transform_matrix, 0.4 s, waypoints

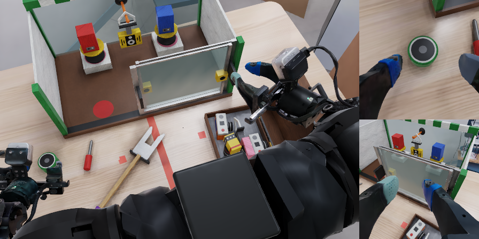R 267 -174 280, 89 40 -21, 41 -91 0, 32. L 314 273 63, 72 -24 -65, -32 -95 -1, 65. Camera -51 66 787, 45 -16 -88, -34 -94 0
right matrix: 0.190 0.410 0.892 0.267 0.085 -0.912 0.401 -0.174 0.978 0.000 -0.208 0.280; gripper: 0.032
left matrix: 0.614 -0.319 0.722 0.314 -0.213 -0.948 -0.238 0.273 0.760 -0.008 -0.650 0.063; gripper: 0.065

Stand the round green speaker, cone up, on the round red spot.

right matrix: 0.190 0.412 0.891 0.267 0.086 -0.911 0.403 -0.174 0.978 0.000 -0.209 0.280
left matrix: 0.613 -0.293 0.734 0.320 -0.196 -0.956 -0.218 0.281 0.766 -0.010 -0.643 0.055; gripper: 0.066
